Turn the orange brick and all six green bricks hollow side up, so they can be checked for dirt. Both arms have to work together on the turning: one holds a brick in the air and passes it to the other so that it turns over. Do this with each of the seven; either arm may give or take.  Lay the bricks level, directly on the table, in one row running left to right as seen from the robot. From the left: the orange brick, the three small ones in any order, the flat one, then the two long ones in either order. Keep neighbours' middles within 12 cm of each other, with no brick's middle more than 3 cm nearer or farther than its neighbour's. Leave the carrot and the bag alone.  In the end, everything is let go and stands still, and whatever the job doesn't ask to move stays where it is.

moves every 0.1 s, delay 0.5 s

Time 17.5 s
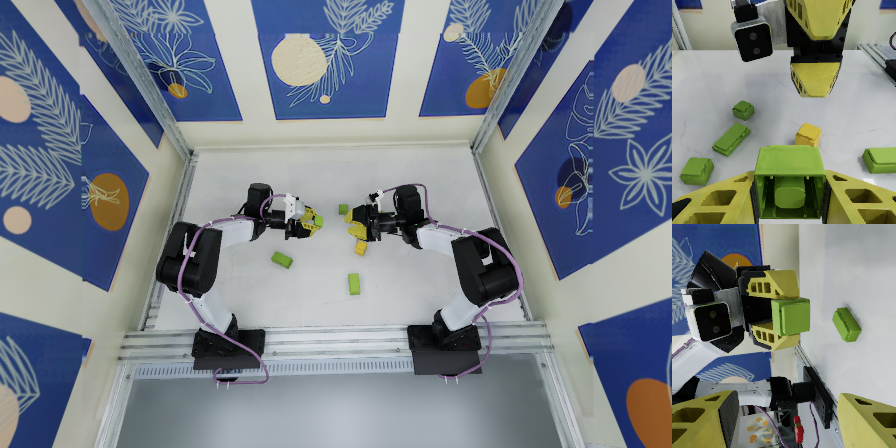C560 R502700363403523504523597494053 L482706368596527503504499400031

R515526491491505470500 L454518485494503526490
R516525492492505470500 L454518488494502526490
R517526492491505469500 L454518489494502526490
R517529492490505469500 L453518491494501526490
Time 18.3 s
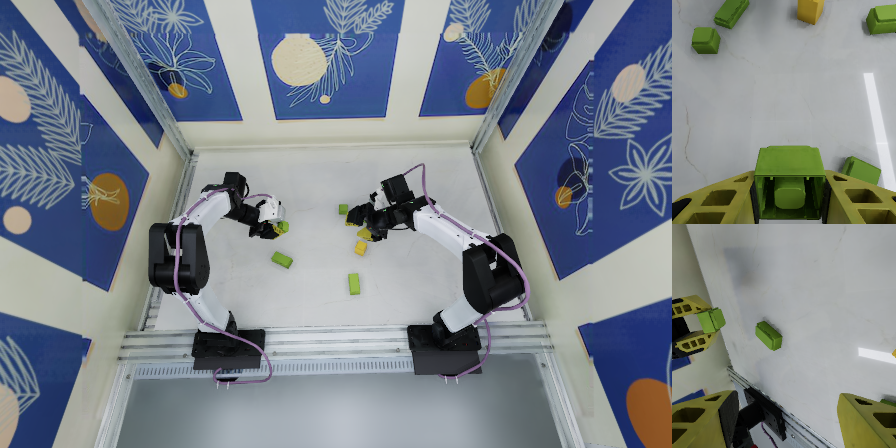C560 R506707363426566510564575482053 L455715368571570503502503400031

R521530492488508468500 L453516494494499525490
R521528491489508470500 L457514494494499523490
R521526490490507474500 L464511494495499519490
R522523489490506477500 L469509494495499515490
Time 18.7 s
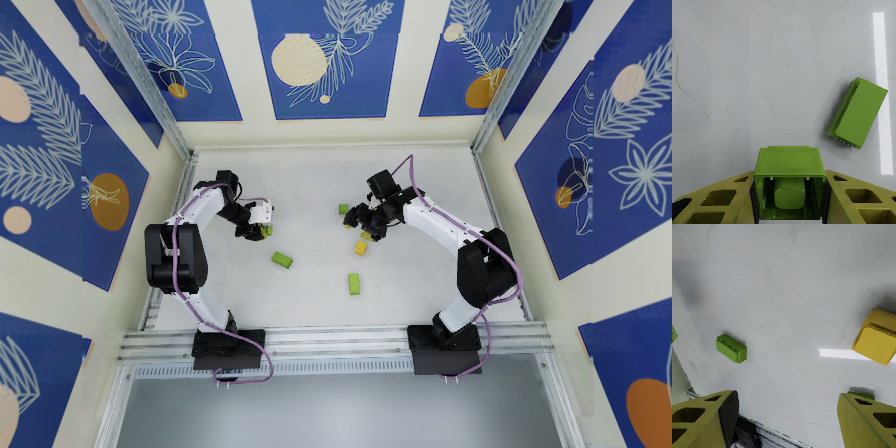C560 R508711363448585510582552476053 L439721368546589503501503400031

R520521490491506480500 L474508495496499513490
R517519491492505482500 L478508495496499511490
R516519490492504483500 L482507496496500509490
R514518490493503485500 L485507496496499507490
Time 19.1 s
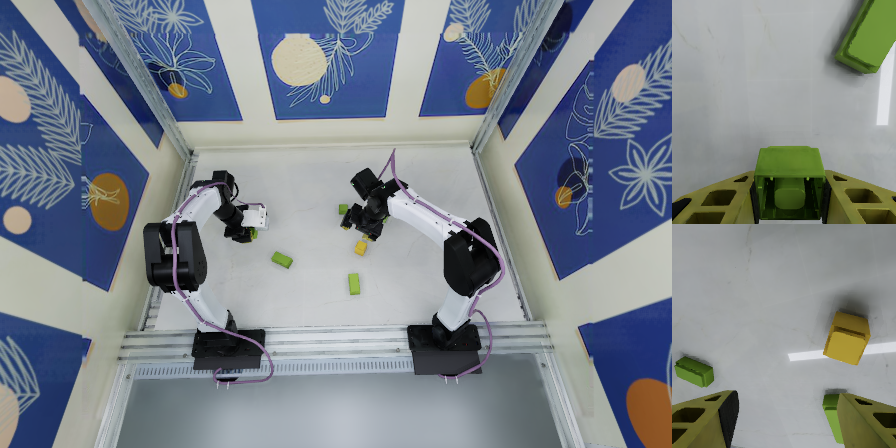C560 R510715363470595507590531469053 L426725368523597502501502400031

R514517490493503486500 L487506497497499505490
R513516490493503487500 L488506497497499505490
R513516491493503487500 L488506498498499505490
R513516491493502487500 L488507498498499505490
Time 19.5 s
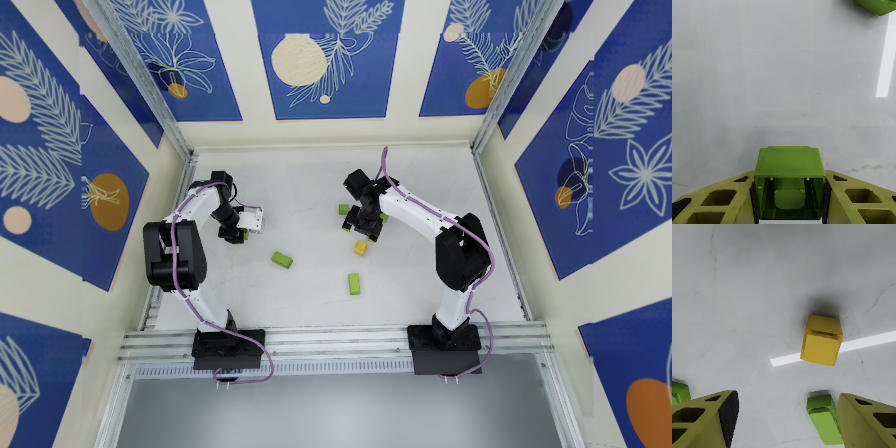C560 R512717363483598505592518465053 L419727368509600501501501400031

R513516490493502488500 L491507498498499503490
R512515490493502489500 L493506497
R511514490494501491500 L496506497
R510514490494501491500 L497506497
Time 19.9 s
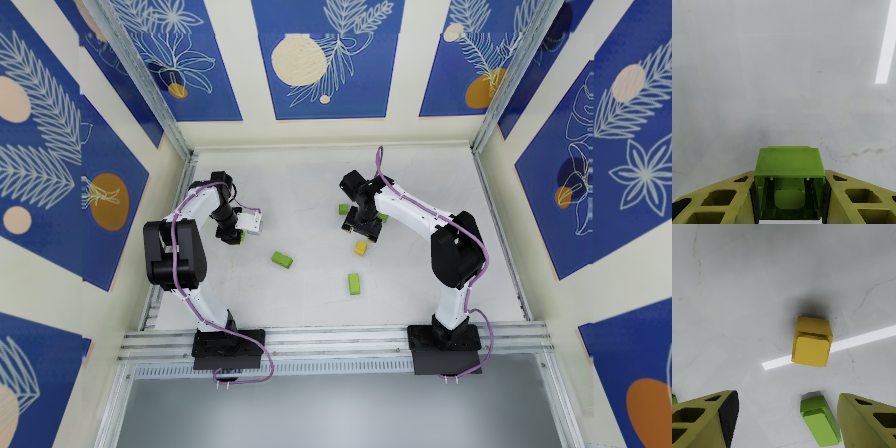C560 R513718363489599505592512463053 L416728367503600500501500400031

R510514490494501492500 L498506497
R509512491495501493500 L498506497
R507507494496501495500 L499505497
R504503497498500497500 L500503498
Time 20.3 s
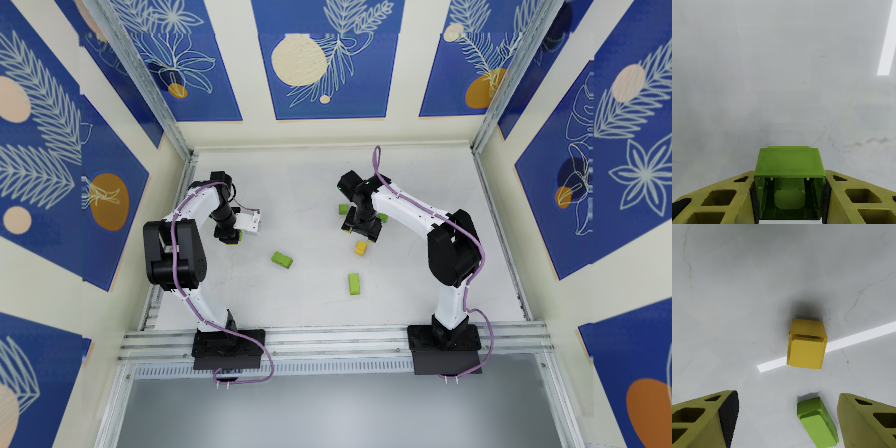C560 R513718363493600504592508462053 L414728368499600500501501400031

R502502498 L501502498
L501502498
L501501498
L501501498
